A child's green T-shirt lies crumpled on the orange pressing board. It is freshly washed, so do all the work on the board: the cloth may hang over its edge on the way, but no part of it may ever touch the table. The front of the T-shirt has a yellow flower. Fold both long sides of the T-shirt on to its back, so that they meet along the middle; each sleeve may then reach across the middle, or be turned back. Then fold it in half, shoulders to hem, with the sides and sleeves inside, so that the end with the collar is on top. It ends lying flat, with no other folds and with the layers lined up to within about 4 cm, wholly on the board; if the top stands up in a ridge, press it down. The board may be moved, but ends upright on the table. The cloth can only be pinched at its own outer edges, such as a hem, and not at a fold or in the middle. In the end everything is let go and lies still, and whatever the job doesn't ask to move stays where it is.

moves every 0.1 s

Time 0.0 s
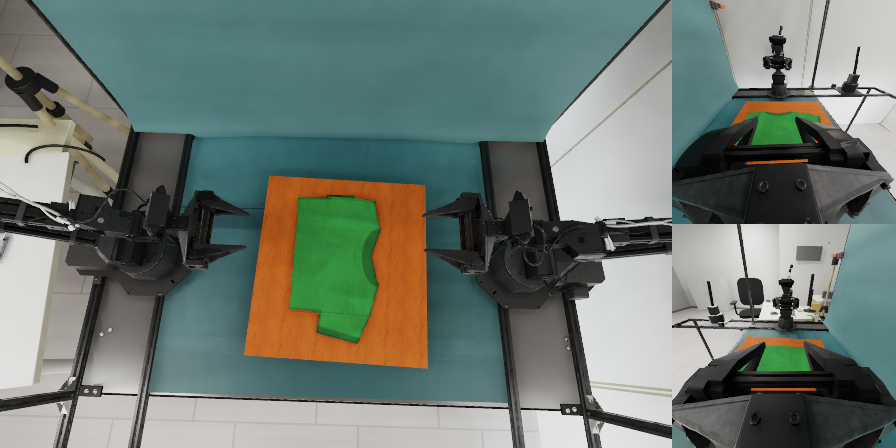C571 R540670303400503501501498600062 L457676307600508497497503400062

R496503504500501494500 L508499496500501505500
R491506508500503489500 L516499492501502509500
R483509518500506478500 L533494483501505518495
R477511525501508469500 L545491475500507525495
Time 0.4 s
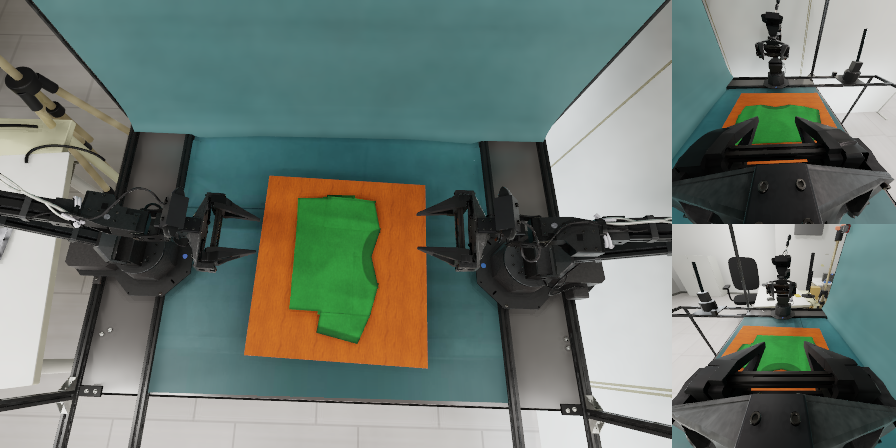C571 R537676306403523505504497600062 L464678303596526494493503400060

R478512529504506462493 L551493470499506531494
R481512529505503459493 L551495469499504533500
R488512525507496458494 L548499472501500533495
R494510522509490459500 L544500474499495532500
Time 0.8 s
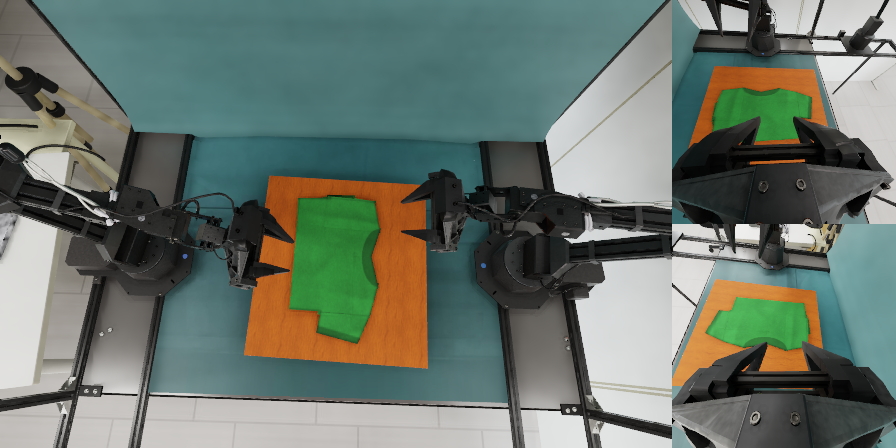C571 R534684316428568510500487599055 L480680293577564491491496400054

R500509516509481461500 L538503478498488530495
R503507513507475463500 L533502481499484528500
R506507508502468466494 L528502485502479526500
R509507505497465469494 L524501487504475524500
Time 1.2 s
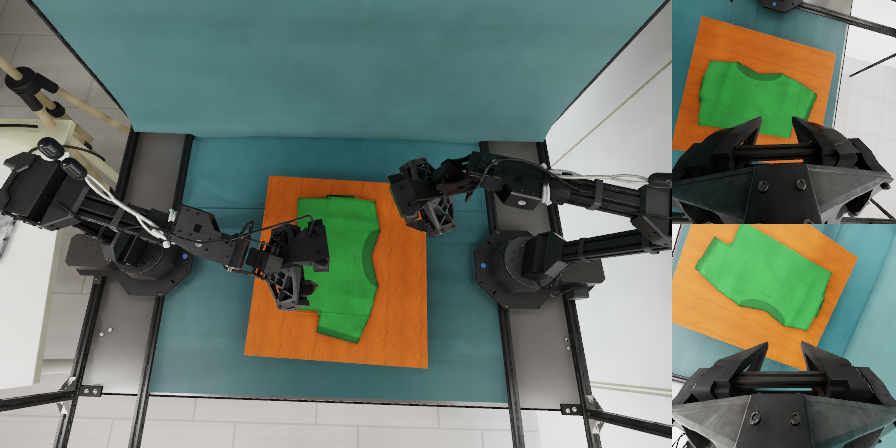C571 R537689321467594497460488591050 L491685287547588505517497401050

R511506503490463473494 L519500487507472520495
R511505501486462476500 L515499488510471518495
R507504504481460483495 L513500485512468512494
R502504506477458488500 L513500482513466507500
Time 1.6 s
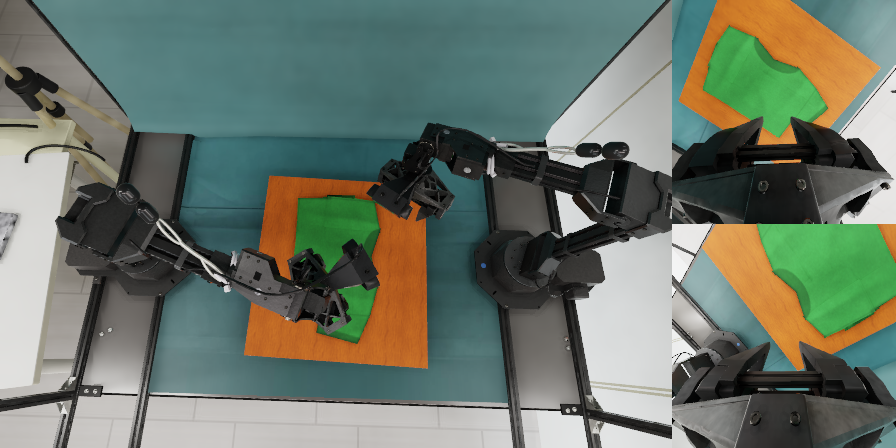C571 R542694322503596472422520559044 L497690281518593531552517416044

R491505515476458499495 L519502473512465498495
R481505523476459508500 L525505467511466490500
R470508530480464517500 L531510462508471482500
R464510534483470522500 L534514460505476476500
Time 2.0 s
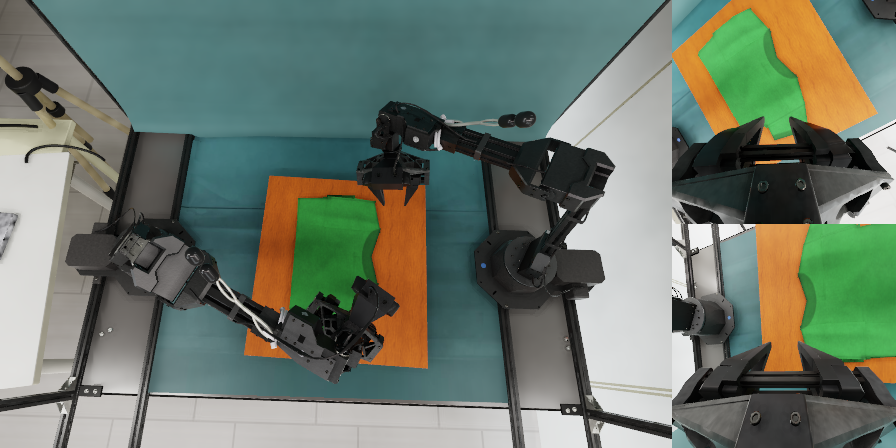C571 R534700331515586452402521507041 L507700269512587549583519447041

R470518527489480520500 L528518469503484478500
R478525519493487516500 L520522478502490483500
R488521509497494510500 L511513490500495489500
R494514504499498506500 L506505497499498493500
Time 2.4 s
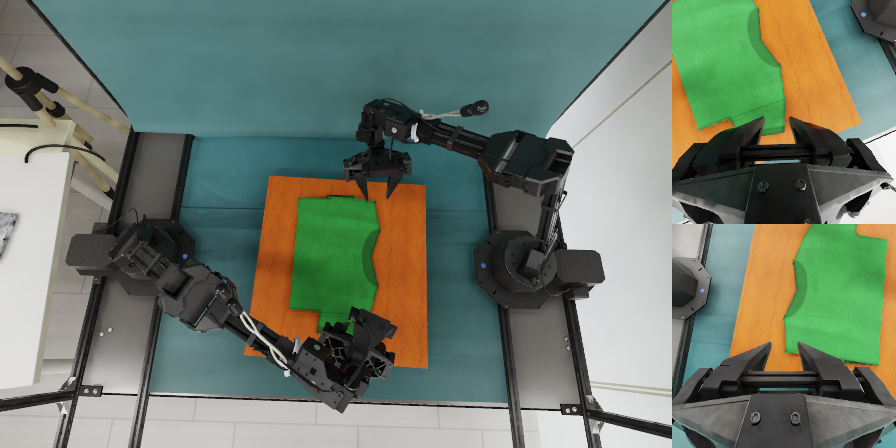C571 R526711337510584447401506491041 L513713261518583552590506458041

R498503500499499503500 L502494501500500496500
R500497499 L500488502
R502493499 L500483502500500497500
R502491499 L500482501500500497500
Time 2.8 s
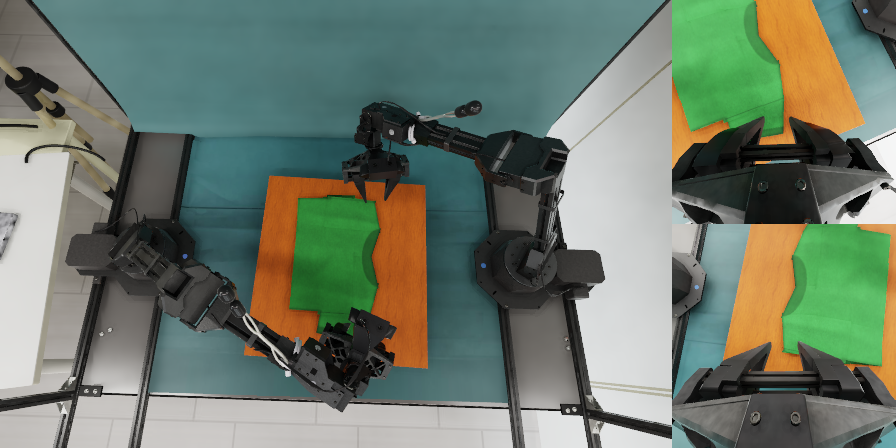C571 R526713337510584446401506490041 L514715261519583553590506458041

R501490499 L500482501500499497500
R501491499 L500482501499500497500
R501492499 L501483501499500497500
R501492500 L501485500499500497500
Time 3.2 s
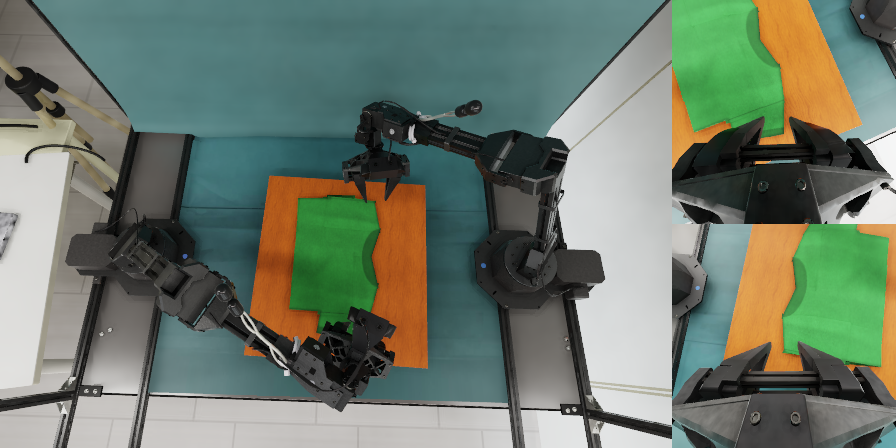C571 R526712337510583445401505490041 L514713262520582553591505458041

R500493500 L501490499
R500495500 L500495500
R500496500 L501496499
L501498499
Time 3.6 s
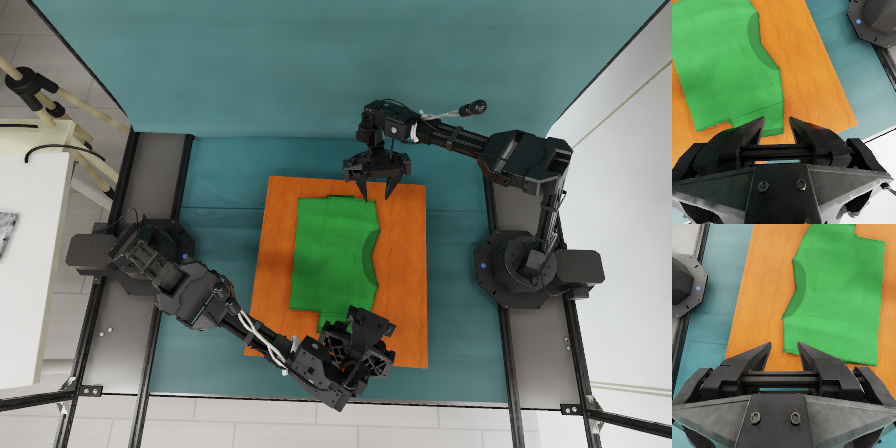C571 R526711337509584446401504490041 L514711262521582553591504458041

hold
hold
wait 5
R499507497500499500500 L501507499
R498514494500497500500 L502514499
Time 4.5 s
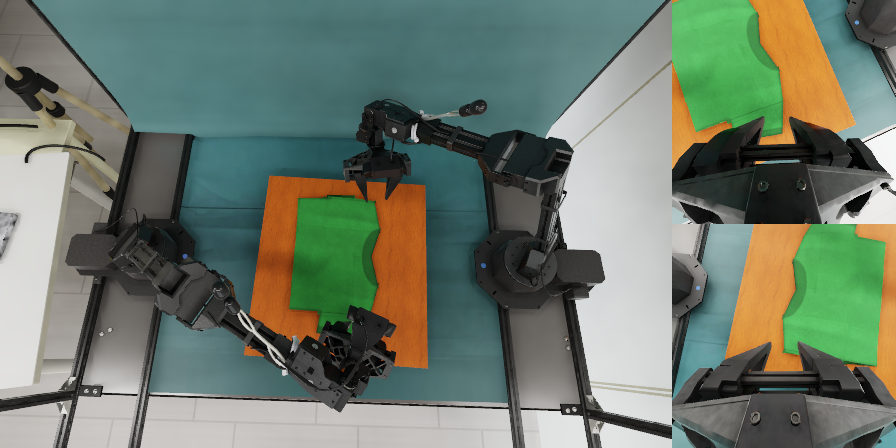C571 R526712337508584446401503490041 L514711261522583552591503458041

R497520493500497500500 L503523499
R497526492500497499500 L502531499501501501500
R497525492500497499500 L500533501501501503500
R498522494499498498500 L498531501502501504500
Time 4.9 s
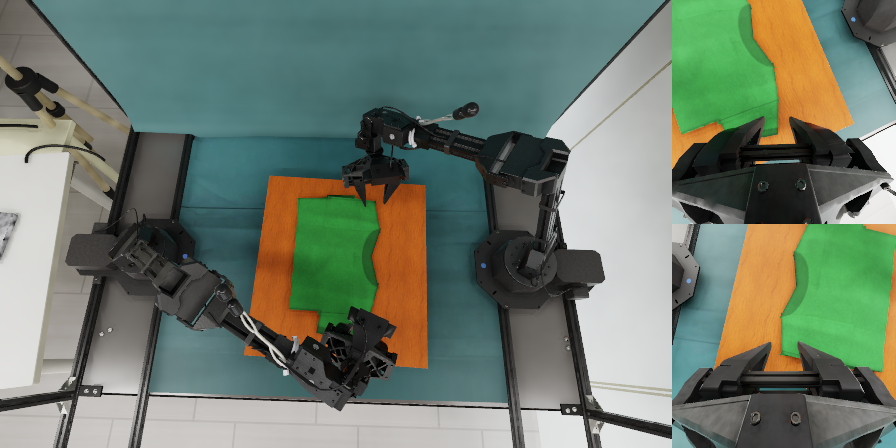C571 R526717336508584447401502488041 L516715260525583551590500457041

R499516496 L497525502502500504500
R499512496 L496522502502499504500
R499509496 L496518502502499503500
R500509496 L496518502502500503500
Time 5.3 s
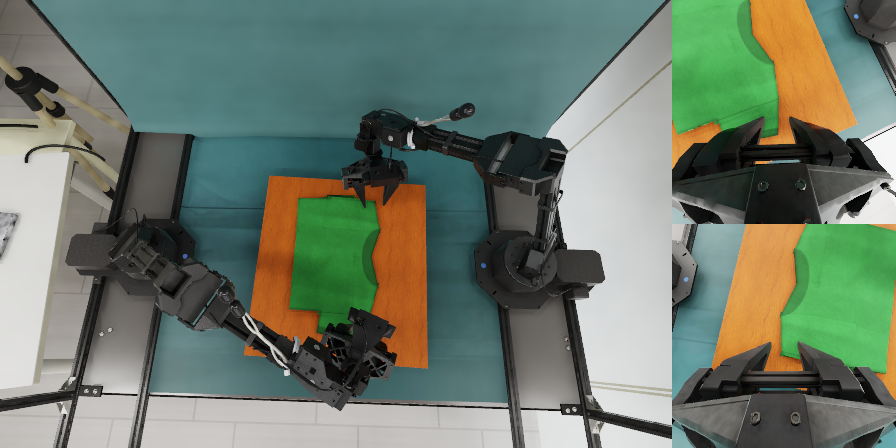C571 R525718336508584447401502488041 L516716261524583551590500457041

R500509496 L496517502502500504500
R499508496 L497515502502500503500
R500506497499499499460 L498512502501500503460
R500504498500499499460 L498508501501500502460
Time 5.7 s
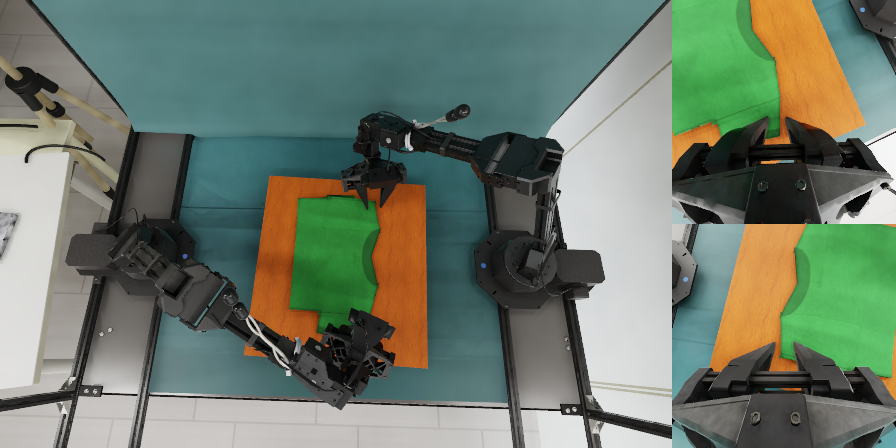C571 R525720335510584446401503487019 L515719261522583552590503457019

R500502499500499500474 L499505501500500501473
R500501499500500500490 L500503501500500501489
R500501500500500500490 L499502501500500501489
R500499500500500500490 L500502501500500500489
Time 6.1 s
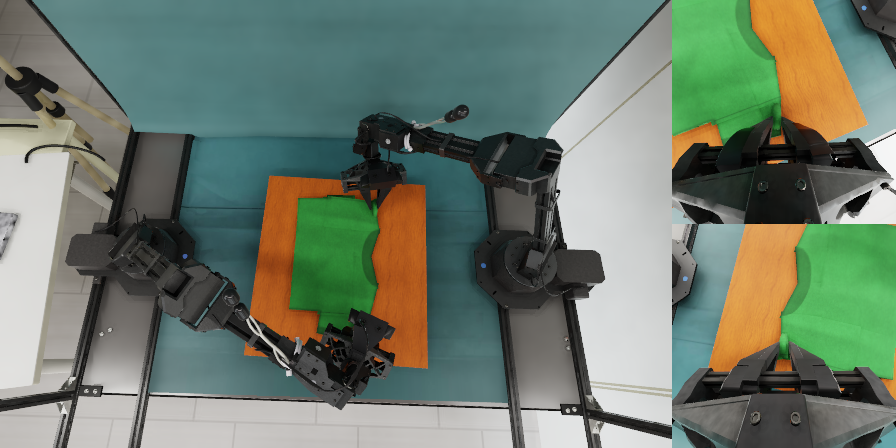C571 R525720335510584446401503486011 L515720261522583552590503457011

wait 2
L499502500
hold
L499502500
hold
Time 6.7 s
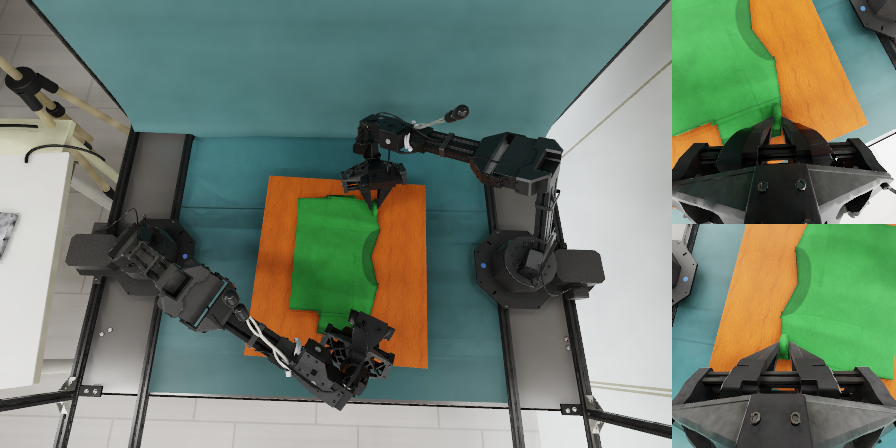C571 R526720335510584446401503486011 L515720261523582552590503456011

hold
hold
R499497500 L497498500
R499495500500502501490 L495496501499500500490
R498490501500504501490 L490491502499502500490
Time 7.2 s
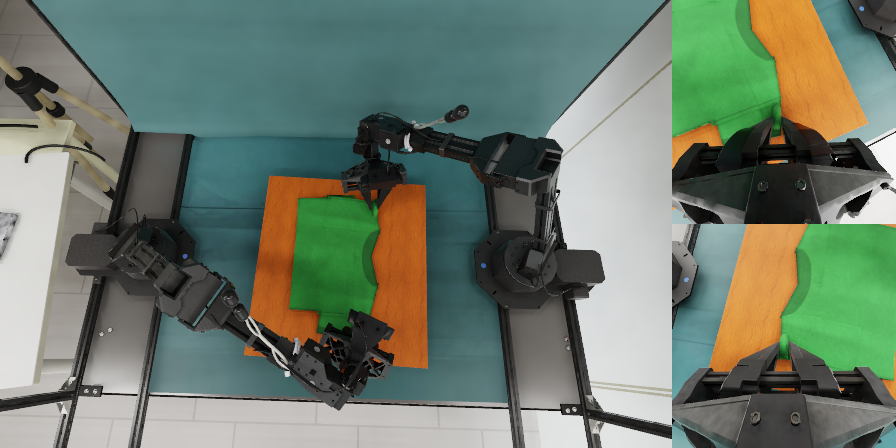C571 R526720335510583446401504487011 L515720261524582552589503455011

R498485502501505502490 L486485501499502500490
R498478503501507504490 L481478502499504499490
R499471504501510505490 L480471502499505497490
R500467504501513505490 L477461503499507495490
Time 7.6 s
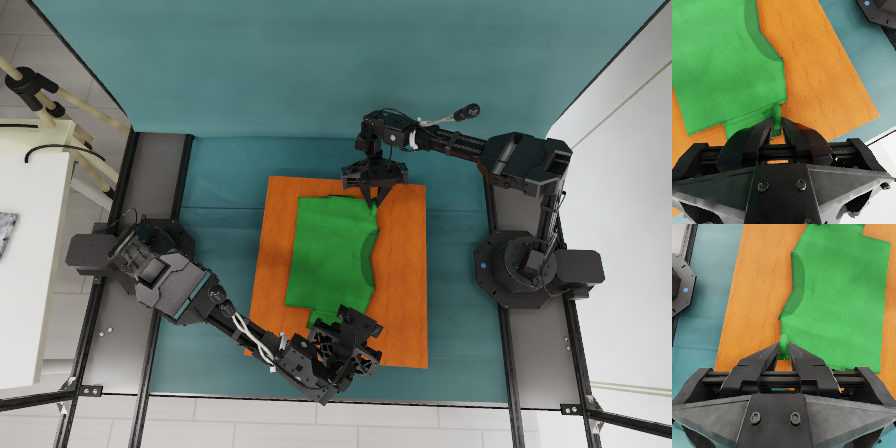C571 R525714334505583445400502494011 L508717263524582552587505451011

R500465505501515505490 L474456505499509494490
R501462505501517506490 L469453509499511494490
R502460504501519506490 L466452511499512494490
R503457503500522507490 L462450514499514494490
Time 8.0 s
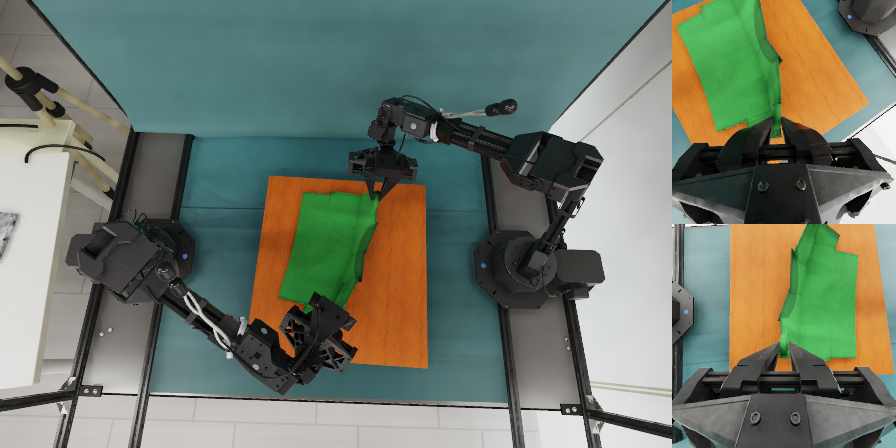C571 R525703334490583446401497514011 L496704267534581548580501441011

R504455503500523507490 L459450516500515495490
R506455503500525507490 L458450519500516495490
R507456502500526507490 L459452521501517495490
R508457501500527507490 L462454526501518495490
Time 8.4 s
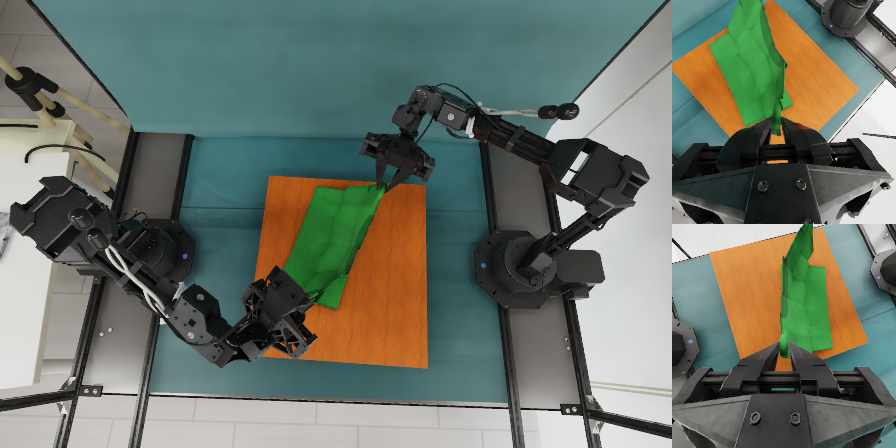C571 R527687333467582453411490545011 L480686275547579539565498424011

R509458501500527506490 L464456530501518495490
R510458500500527506490 L468457533501517495490
R511459500500527506490 L470459536501516496490
R511459500500527506490 L474461541502516496490
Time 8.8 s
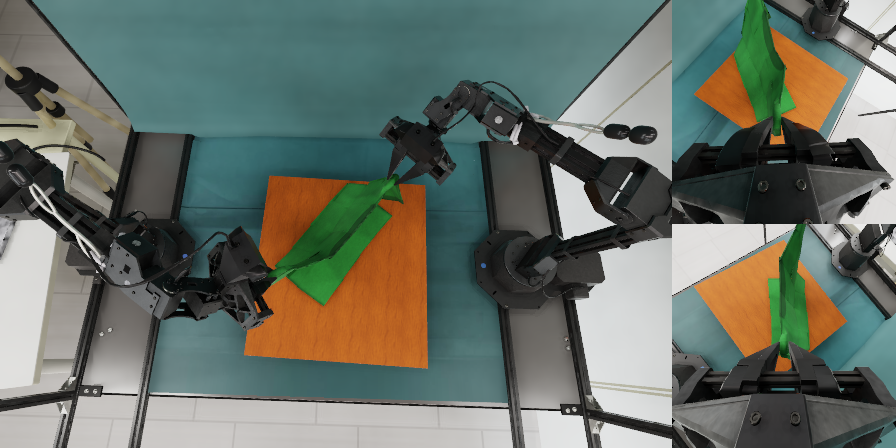C571 R530674331452580465428487568011 L470673285557577529548497412011

R511459501500527506490 L476460542502516496490
R512460502500527505490 L480461544502515496490
R512460503500526505490 L483461545501515496490
R512460504501525505490 L488461547501514496490
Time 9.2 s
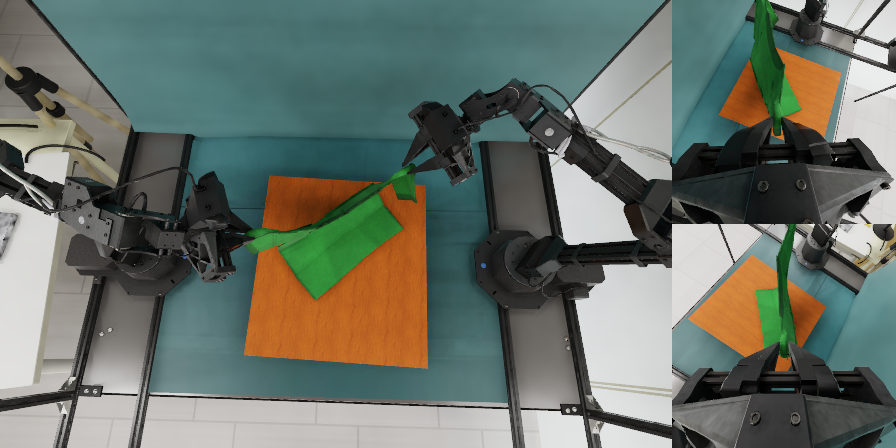C571 R534661331439577482455485588011 L462659301565574517527499404011

R510459505501523505490 L491460546500512496490
R508456507502521506490 L495456546500511495490
R507454510502520506490 L497454545499511494490
R507453513502519505490 L499452546499510494490
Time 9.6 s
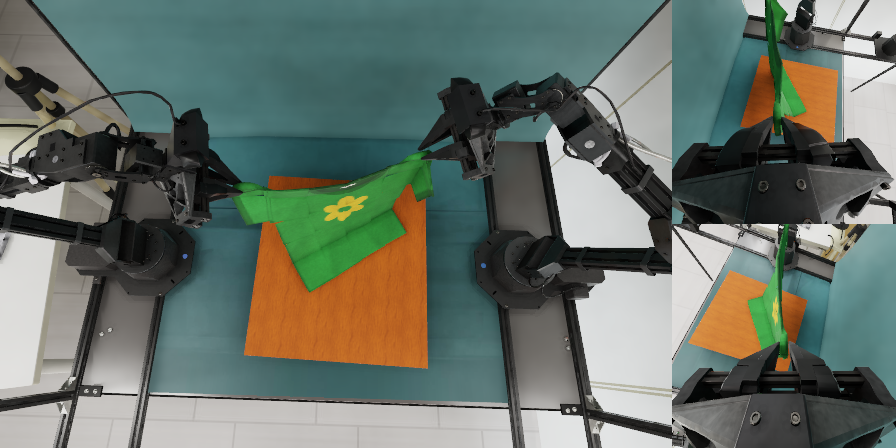C571 R539645333433574501483483597011 L458644321570571507509501400011

R506453515502518505490 L500451546499510494490
R505454519503515505490 L503455545499509495490
R504454521503514505490 L506457547498508495490
R503456528502512504490 L507458547498507495490
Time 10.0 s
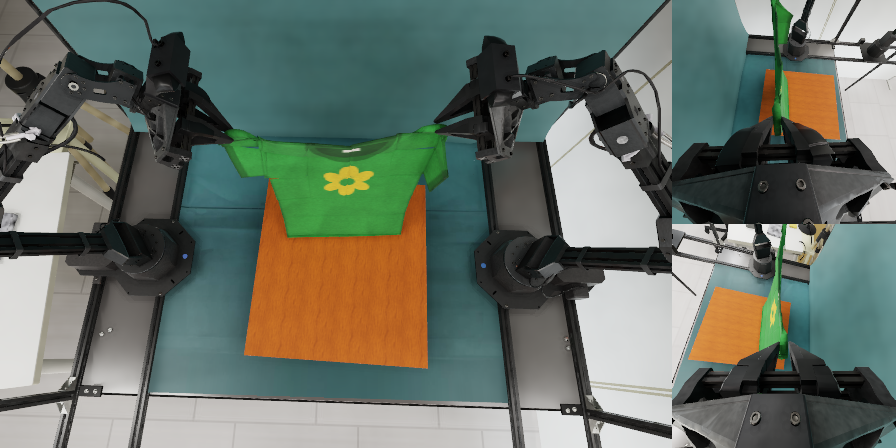C571 R541631337431571512497480598011 L458631335573569500500500400011

R502459534501511503490 L508461549499506495490
R502463538501510503490 L507464547499505495490
R501465537501509503490 L507467545499505496490
R499469534501508503490 L506472541499504496490
